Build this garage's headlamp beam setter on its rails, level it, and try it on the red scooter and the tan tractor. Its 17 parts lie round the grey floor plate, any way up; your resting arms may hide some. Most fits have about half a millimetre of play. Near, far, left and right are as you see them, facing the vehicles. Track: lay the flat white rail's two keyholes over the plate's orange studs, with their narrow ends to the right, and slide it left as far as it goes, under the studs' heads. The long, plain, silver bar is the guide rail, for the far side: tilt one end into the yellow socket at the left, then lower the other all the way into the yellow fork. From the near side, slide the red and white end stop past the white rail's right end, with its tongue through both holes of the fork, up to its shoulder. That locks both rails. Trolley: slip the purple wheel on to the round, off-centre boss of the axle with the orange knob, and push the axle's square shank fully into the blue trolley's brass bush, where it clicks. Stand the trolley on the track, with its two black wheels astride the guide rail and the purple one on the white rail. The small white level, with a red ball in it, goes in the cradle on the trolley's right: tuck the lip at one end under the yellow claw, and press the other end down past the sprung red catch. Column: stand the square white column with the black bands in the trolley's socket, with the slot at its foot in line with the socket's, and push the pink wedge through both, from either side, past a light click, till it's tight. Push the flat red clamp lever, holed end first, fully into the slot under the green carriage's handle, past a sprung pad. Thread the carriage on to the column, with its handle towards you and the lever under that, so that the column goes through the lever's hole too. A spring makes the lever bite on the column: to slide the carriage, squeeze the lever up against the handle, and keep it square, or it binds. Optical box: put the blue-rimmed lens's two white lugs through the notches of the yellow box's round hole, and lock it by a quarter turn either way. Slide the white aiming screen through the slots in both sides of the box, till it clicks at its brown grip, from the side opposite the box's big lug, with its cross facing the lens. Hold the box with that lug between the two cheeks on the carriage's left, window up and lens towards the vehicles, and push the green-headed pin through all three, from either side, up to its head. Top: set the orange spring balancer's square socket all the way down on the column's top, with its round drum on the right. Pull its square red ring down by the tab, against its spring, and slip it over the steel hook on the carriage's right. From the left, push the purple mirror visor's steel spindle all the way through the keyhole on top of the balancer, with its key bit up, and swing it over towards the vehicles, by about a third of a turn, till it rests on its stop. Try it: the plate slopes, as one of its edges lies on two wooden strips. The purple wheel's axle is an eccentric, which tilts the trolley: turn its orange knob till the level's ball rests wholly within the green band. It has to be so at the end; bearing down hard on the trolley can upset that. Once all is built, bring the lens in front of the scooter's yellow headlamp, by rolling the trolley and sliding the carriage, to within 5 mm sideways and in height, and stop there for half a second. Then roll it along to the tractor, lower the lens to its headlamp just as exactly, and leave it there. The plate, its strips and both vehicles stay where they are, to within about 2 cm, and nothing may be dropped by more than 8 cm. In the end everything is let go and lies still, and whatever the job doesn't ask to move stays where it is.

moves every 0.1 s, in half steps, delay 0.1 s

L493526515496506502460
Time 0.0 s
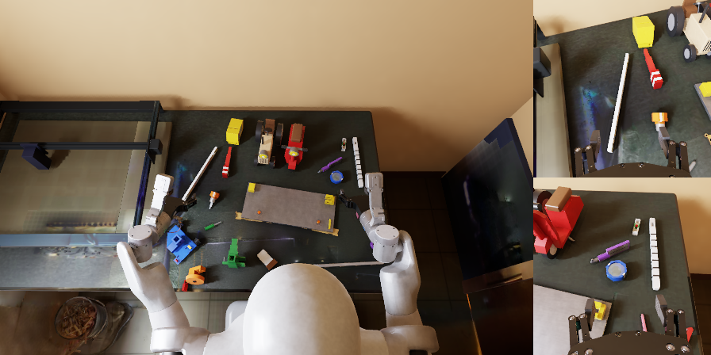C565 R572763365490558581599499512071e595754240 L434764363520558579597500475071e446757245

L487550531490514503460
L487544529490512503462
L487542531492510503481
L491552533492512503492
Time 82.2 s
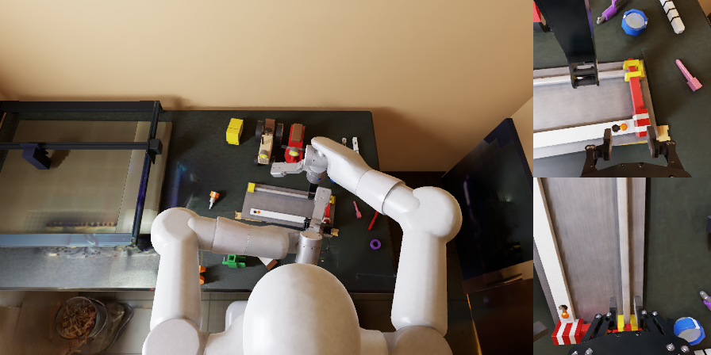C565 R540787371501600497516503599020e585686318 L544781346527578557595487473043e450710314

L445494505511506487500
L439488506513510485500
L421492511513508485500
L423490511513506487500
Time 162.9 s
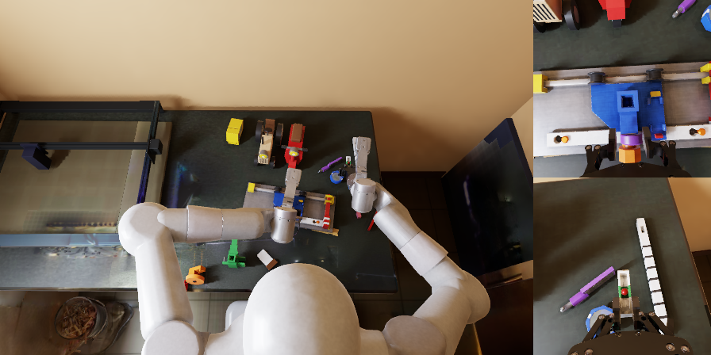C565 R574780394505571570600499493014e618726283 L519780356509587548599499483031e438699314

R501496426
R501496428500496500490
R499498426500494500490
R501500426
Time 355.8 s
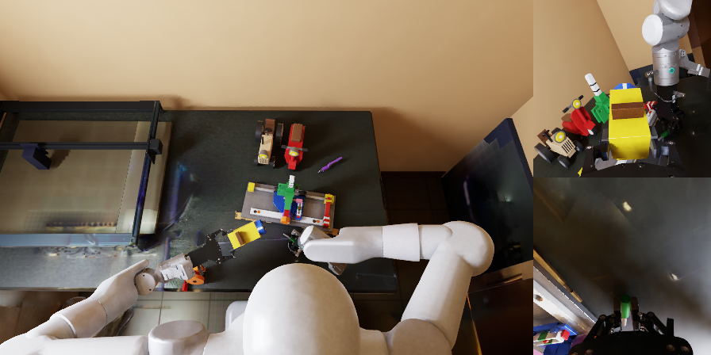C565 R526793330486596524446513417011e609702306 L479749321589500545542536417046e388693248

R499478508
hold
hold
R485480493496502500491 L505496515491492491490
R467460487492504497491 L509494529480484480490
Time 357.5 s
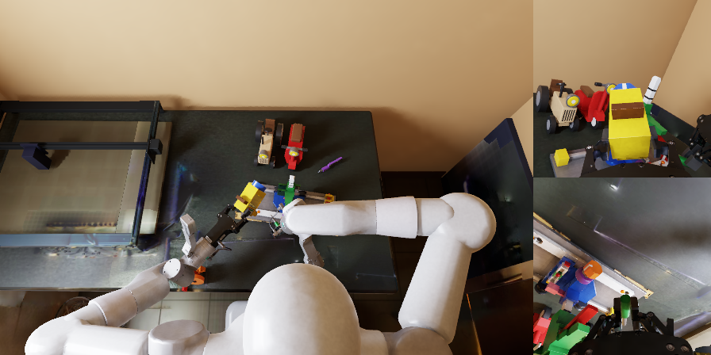C565 R511763333485597519419499441011e598679313 L484753349566488574564457436046e394715257

R490480519499522506491e494468499 L510512543477492470490
R492482517499522508491e492464497 L510514543477492472490
R498484522501522506491 L514512540477492470490
R498488518501522506491 L515512538479492470490
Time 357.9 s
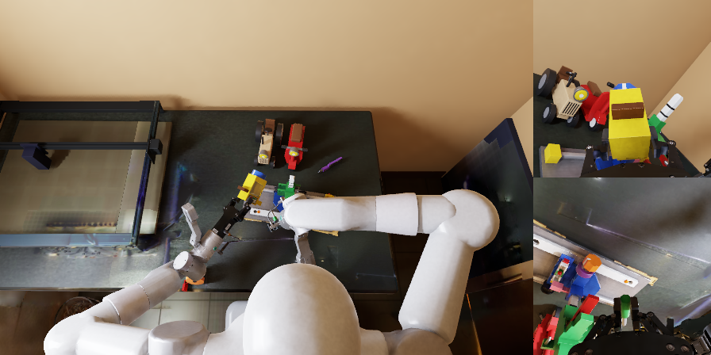C565 R509759336483596520411494455011e597675313 L486756358558489580556434450046e399723259

R498492518499522506491 L515512536479494470490
R497492516499522508491e498482498 L515514534479494470490
R496496518499522508491e496480498 L517512530479494470490
R500496520501520506491 L518512526477494470490
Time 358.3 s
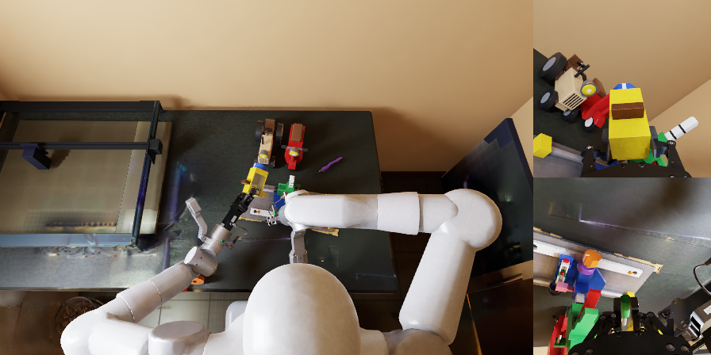C565 R509758339482596523405489470011e598674313 L489760365552491585541415466046e404729261

R498498518499522506491 L518512522479494468490
R501502514499522506491 L520512518479494468490e531536493
R500504516499522508491 L523512514479496468490e531536489
R499506514499522508491e498494500 L521512512479496468490
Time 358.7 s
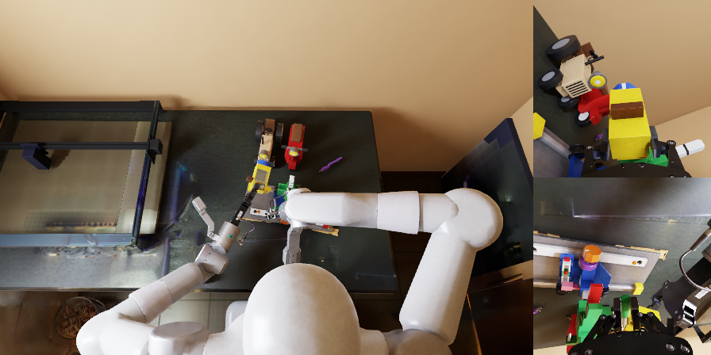C565 R509758343481595526402485484011e597673313 L493763369547494588521404483046e409736261

R501508514499522508491e496492500 L522512506479496468490
R503506514500518504491 L520508502483496472490
R501504510500512504491 L514504501490498481490
R501506510500514504491 L508498501497498492490e515516485
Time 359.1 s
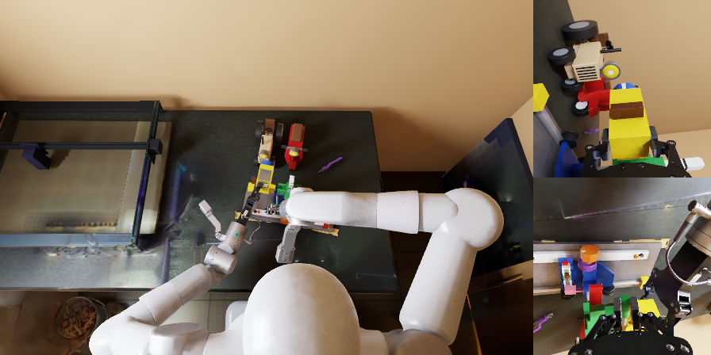C565 R509759345480594528402480498011e597672313 L497766370543498590501400497046e414741260

R501510510499516506491 L502496502e512512483
R501510508500514504491
R501510508500512504491 L498496502
R501510508500512504491 L498496500
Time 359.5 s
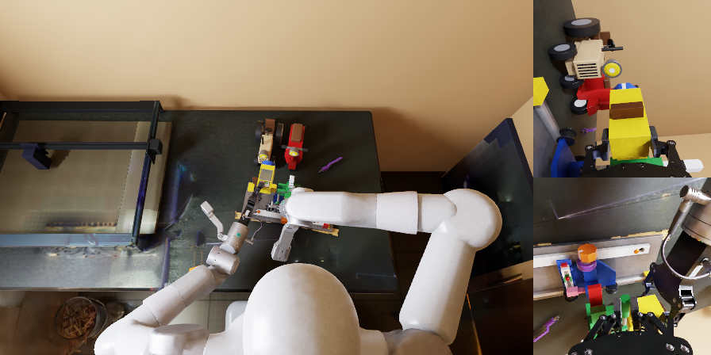C565 R509760348480593531403477507011e598674313 L497766370542498591499400498046e416743258

R501510508497514506491e498500500
R502508504498510504491e498496500 L500496500
R504504504 L500494502e505506490
L500494502e505506490
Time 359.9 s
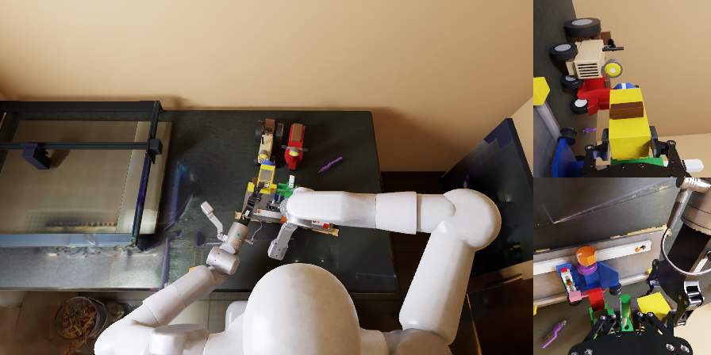C565 R509762349480593531404474515011e597674313 L497766370542498591499400498046e416743258

hold
hold
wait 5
R500498502502496500491 L504500500
R500498502504492498491 L508498499502502500490
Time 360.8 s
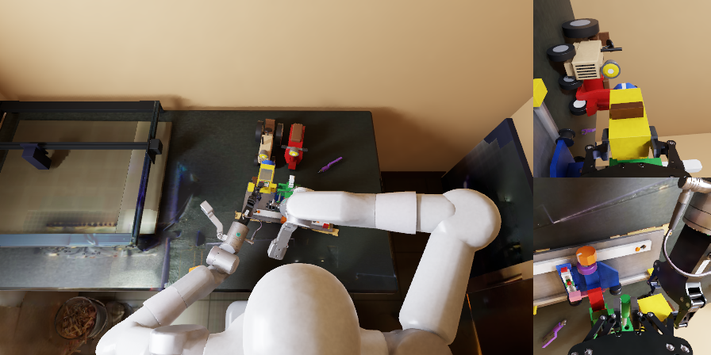C565 R509762349480593531404474514011e597674313 L497766370542498591499400498046e417743257

R502500504502494498491 L506500501
R501500506
R503500510
R503500510
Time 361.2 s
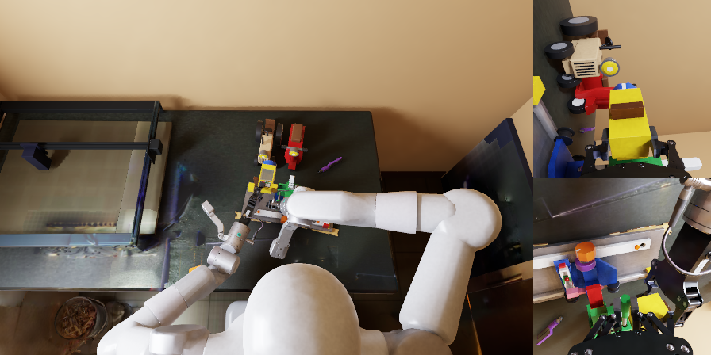C565 R509761350479592532404475511011e597674313 L498765370543497590499400497046e417744257

R501500506
hold
hold
hold
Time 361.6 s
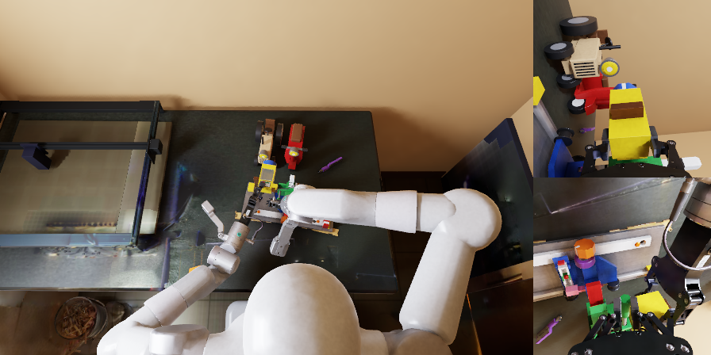C565 R509761351479592532404475511011e597674313 L498765370543497590499400497046e417744257

L508500499
L514500497498500502490
L516500498
L514496497
L512496499
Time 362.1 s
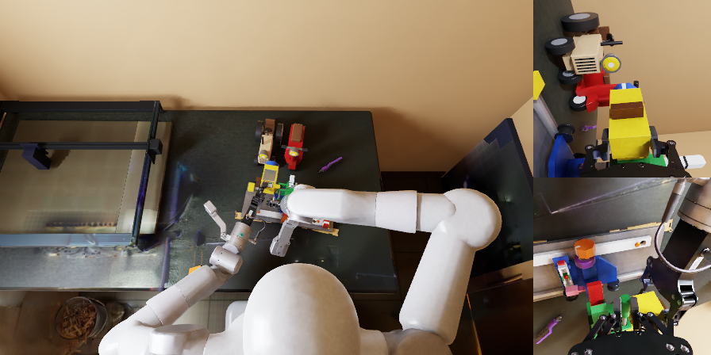C565 R509761351479592532404475511011e597674313 L501766370543498590500400498046e418744258

L512496499
L512496499
L512498497
L508498499
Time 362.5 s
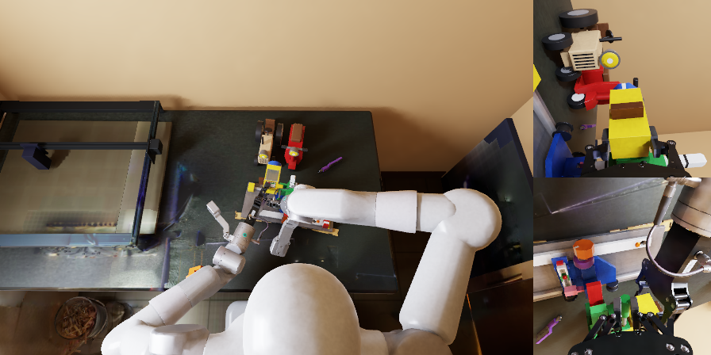C565 R510761351480592532404475511011e597674313 L503766370543498590500400498046e419745258

L506498499
L504498498
L504498498
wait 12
R502500502500502500491
R502500504500504502491
R502500504 L502498502500504500490
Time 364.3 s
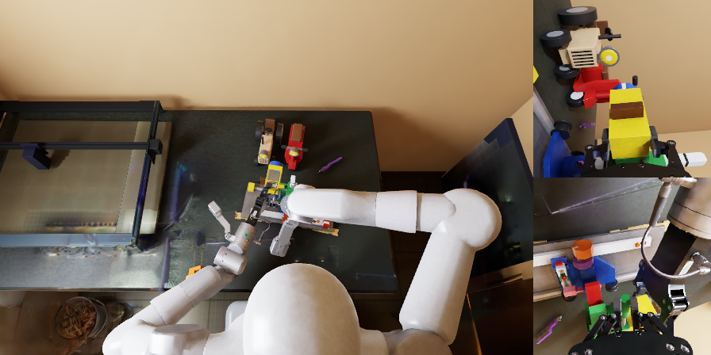C565 R510761351479592532404475512011e597674313 L504765369543498590500400498046e420745258

L508498503500508500490
L504500502
hold
hold
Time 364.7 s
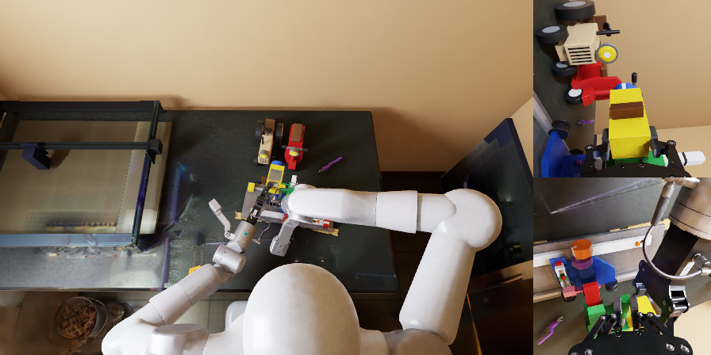C565 R510762352479592532404474513011e598674313 L505765370546498589500400498046e419745259

hold
R504498500
R508498499 L498502500
R506498501
R504500504 L496502502
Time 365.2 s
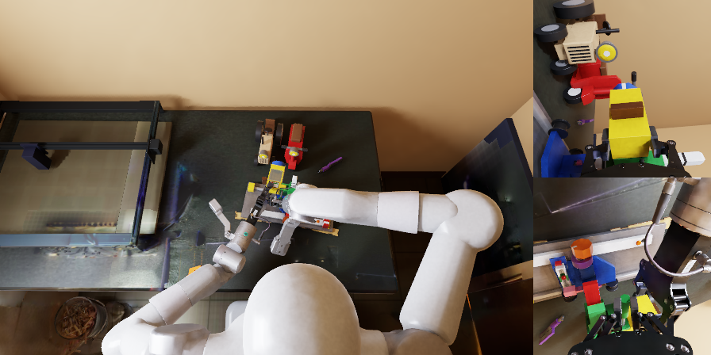C565 R510761352479592532404474513011e598674312 L505765369547498588499400498046e419745259

R503500508 L496502502
R503500510 L496502502
R503500508 L498502502
R504500504
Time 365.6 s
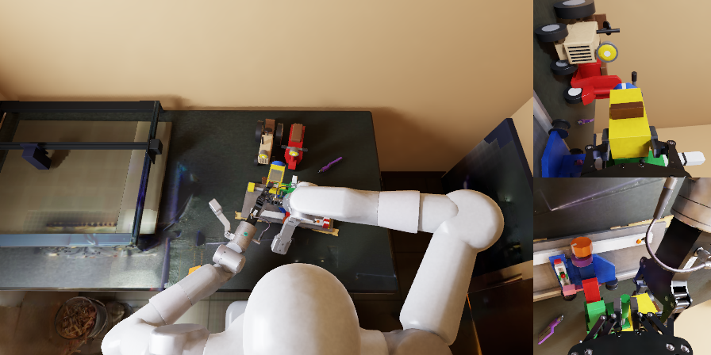C565 R511761353479592532404474513011e599674312 L505765369547498588499400498046e419745259

R504500502
R504500502
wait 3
R504500504
R506500505
R507500511
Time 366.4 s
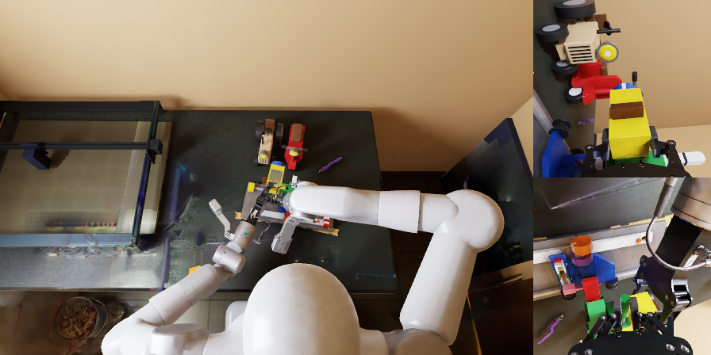C565 R511761353479592532404474513010e599674312 L505765369547498588500400498046e419745259

R505500513
R505500515
R505502513
R503502506
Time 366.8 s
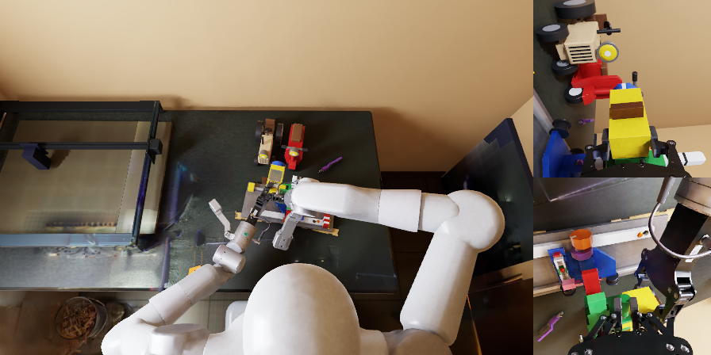C565 R512761356479592532404474513010e599674312 L505765369547498588500400498046e419745259

hold
hold
hold
R502502504
R503502510
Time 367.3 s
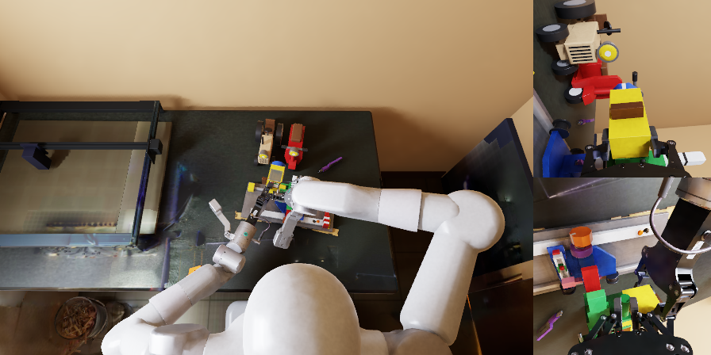C565 R512761357479592532404474513010e599674312 L505765369547498588500400498046e419745259

R501502508
R502502504
hold
hold
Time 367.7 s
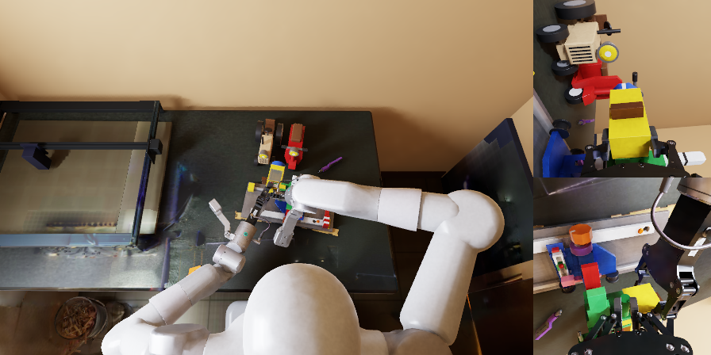C565 R512761358479592532404474512010e599674312 L505765369546498589500400498046e419745259

hold
hold
R502500500
R502500500500502498514
R502500500500502498506
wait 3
